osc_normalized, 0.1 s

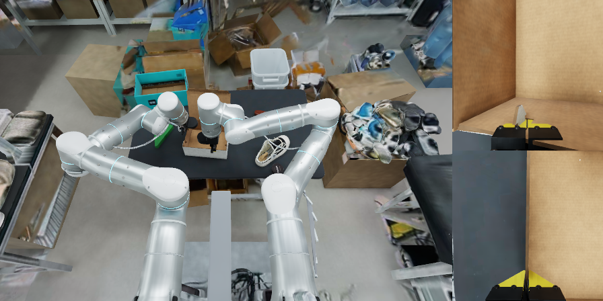R 620 77 92, 1 1 -100, 99 -11 1, 3. L 802 258 67, 33 -3 -94, -93 11 -34, 0. Camera -117 -18 1266, 53 2 -85, 0 -100 -2

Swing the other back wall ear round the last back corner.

[0.000, 0.000, 0.000, 0.000, 0.000, 0.000, 1.00, 0.007, 0.018, 0.004, 0.000, 0.000, 0.000, 1.00]
